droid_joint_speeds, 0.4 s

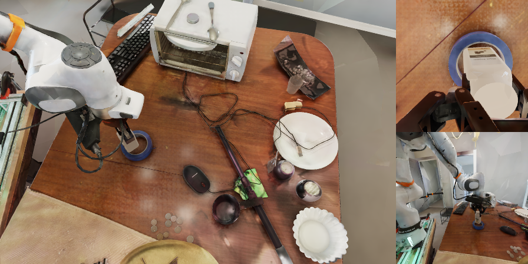R joints -31 11 30 -135 -9 144 -25, 509 0 130, -1 -1 -100, -51 86 0, 43. Camera 711 -364 836, 3 45 -89, 100 -7 0

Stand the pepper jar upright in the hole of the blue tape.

[0.02, 0.04, -0.01, -0.04, -0.04, 0.07, 0.05, 0.97]
